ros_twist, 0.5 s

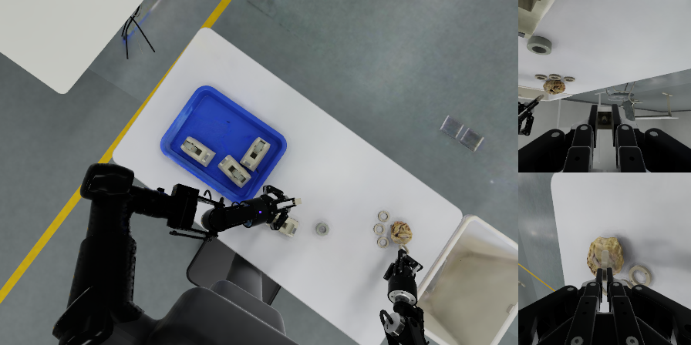R 374 -366 90, 68 -1 -74, -74 5 -68, 8. L 309 33 148, 58 -58 -57, 71 71 -1, 17. Camera 306 148 1003, 3 2 -100, 56 -83 0

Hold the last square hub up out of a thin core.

right_twist: {linear: {x: 0.000, y: 0.001, z: 0.000}, angular: {x: 0.01, y: 0.00, z: 0.00}}
right_gripper: {position: 0.000}
left_twist: {linear: {x: 0.000, y: 0.000, z: 0.000}, angular: {x: 0.00, y: 0.00, z: 0.00}}
left_gripper: {position: 0.011}
